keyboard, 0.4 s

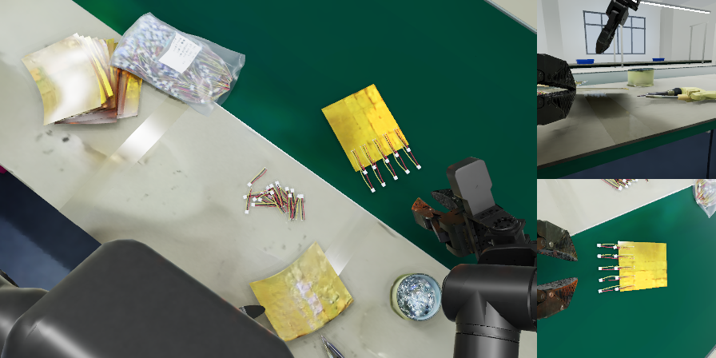R 277 1057 185, -21 87 45, 91 0 42, 23. L -18 1122 1, 89 21 40, -20 98 -8, 1. Camera 1164, 0 98 21, 100 0 0

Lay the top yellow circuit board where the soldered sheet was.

L> r1 x1
